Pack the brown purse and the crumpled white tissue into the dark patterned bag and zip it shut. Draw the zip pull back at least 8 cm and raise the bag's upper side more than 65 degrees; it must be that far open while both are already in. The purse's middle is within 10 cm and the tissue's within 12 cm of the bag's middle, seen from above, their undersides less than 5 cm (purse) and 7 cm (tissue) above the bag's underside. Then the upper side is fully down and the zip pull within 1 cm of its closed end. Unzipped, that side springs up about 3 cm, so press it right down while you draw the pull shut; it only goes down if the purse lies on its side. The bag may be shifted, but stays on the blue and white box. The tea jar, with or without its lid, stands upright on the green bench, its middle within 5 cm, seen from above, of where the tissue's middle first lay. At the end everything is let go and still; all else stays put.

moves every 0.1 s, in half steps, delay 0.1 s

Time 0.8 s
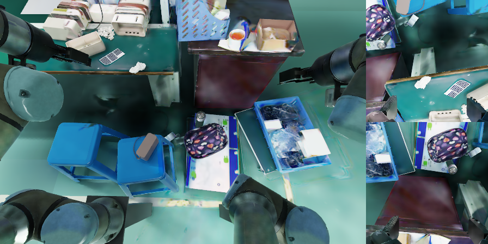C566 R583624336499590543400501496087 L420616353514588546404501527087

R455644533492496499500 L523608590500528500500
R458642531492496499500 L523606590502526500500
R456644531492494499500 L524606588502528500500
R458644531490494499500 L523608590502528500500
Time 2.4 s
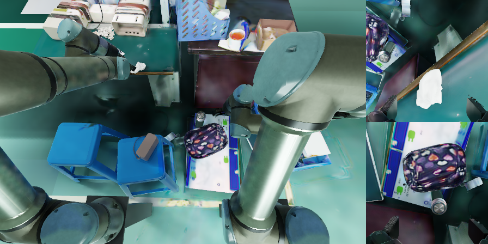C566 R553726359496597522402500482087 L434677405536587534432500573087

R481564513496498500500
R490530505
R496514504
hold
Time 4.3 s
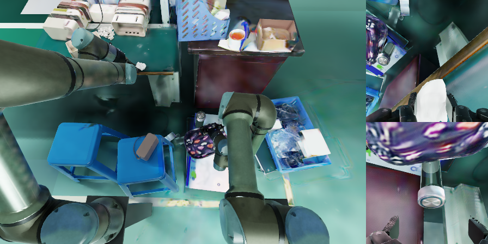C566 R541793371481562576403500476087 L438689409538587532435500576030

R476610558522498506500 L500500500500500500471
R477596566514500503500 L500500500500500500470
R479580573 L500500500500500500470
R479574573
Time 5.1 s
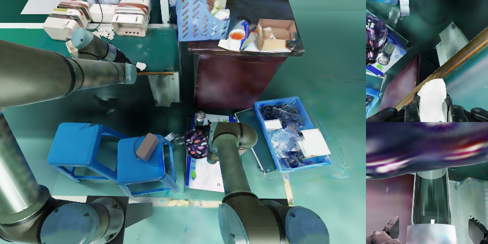C566 R535819393479553582403500476087 L438689409538587532435500576030

hold
hold
R497510516 L498478494
R494518532 L495456488
R491526545 L488422475
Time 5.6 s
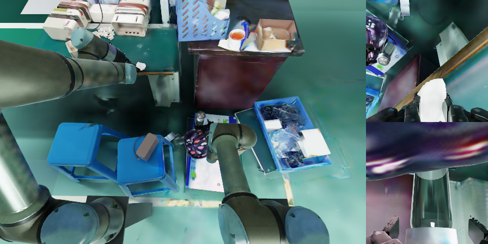C566 R534821395479553582403500476087 L438686408538587532435500576030

R489528545 L482404467
R489526541 L464398449500488500490
R492522533 L447404436500478500490
R495514518500500500460 L422424420500464500490
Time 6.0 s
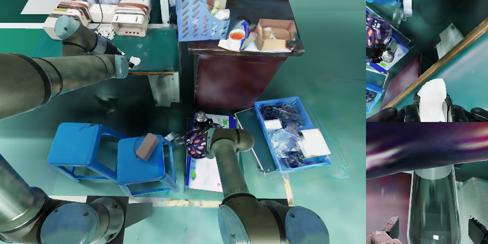C566 R533825403479553582403500476087 L432669399536587534431500572030

R497508508500500500460 L410436411500458500490
R498502500500500500460 L401446406500452500490
R498502500500500500460 L401444406502452500490
R500500500500500500460 L401444406502452500490
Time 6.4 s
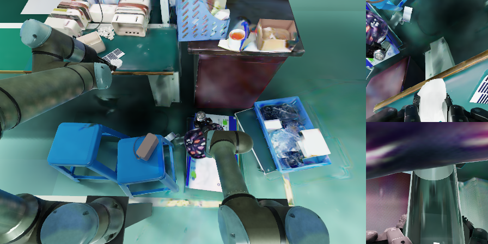C566 R532826404479553582403500476066 L415658383525587543414500550030

R500500500500500500460 L401446406502452500490
R500500500498500500460 L401446406500452500490
L401448404500454500490
L412452413500458500490
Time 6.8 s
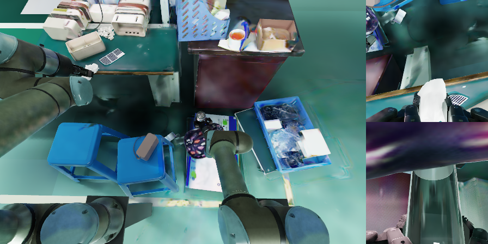C566 R532826404480553582403500476066 L397649366511587548403500522030

L421458424500462500490
L444470446500472500490
L457478459500480500490
L479490480500490500490
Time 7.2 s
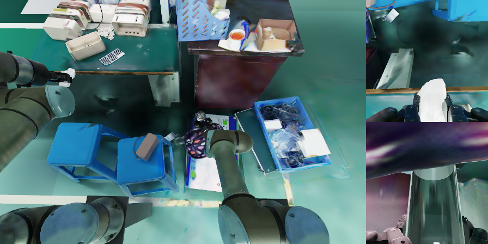C566 R532826404479553582403500476066 L386643355502587550400500503030

L491494491
hold
hold
hold
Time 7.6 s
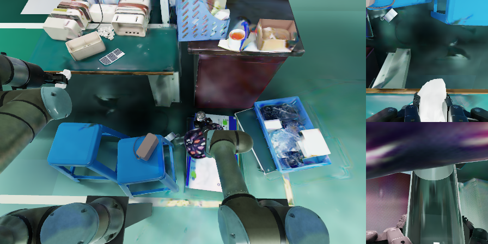C566 R532826404479553582403500476066 L385642354501587550400500501030

hold
R500476500
R500452502
R498408506
R497380512
R497356510
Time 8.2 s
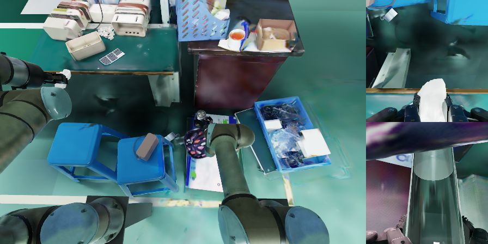C566 R532814403479554581403500476066 L385642354501587550400500501030

R499348510
R500342504502498500490
R498342500
R499344492502496500490
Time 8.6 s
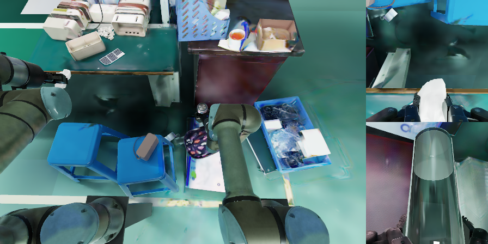C566 R532788404479554581403500475066 L385642354501587550400500501030

R501344488502496500490
R501344484502494500490
R503342484504494500490
R501344484504494500490
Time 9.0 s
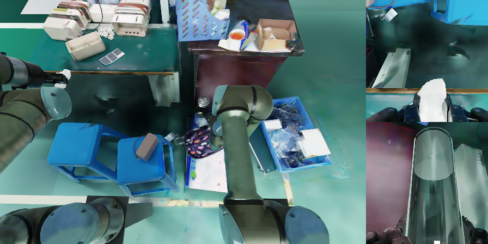C566 R531760400476554581404500472066 L385642354501587550400500501030

R499344482
R491344481502496500490
R487346481502494500490
R477348482500492500490
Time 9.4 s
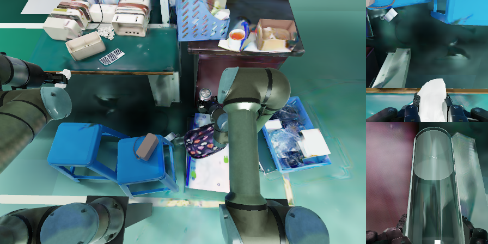C566 R530733397474553580405500469066 L385642354501587550400500501030

R473348482500494500490
R463348481502494500490
R459352479502494500490
R451354480502494500490
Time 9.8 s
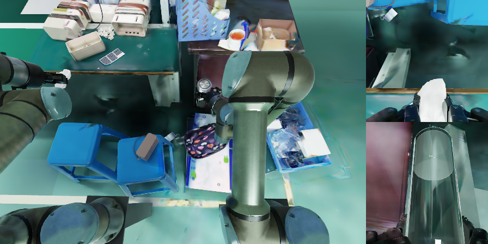C566 R525707393470553579406500465066 L385642354501587550400500501030

R447356480502494500490
R441356480502492500490
R437360479502492500490
R433360479500492500490
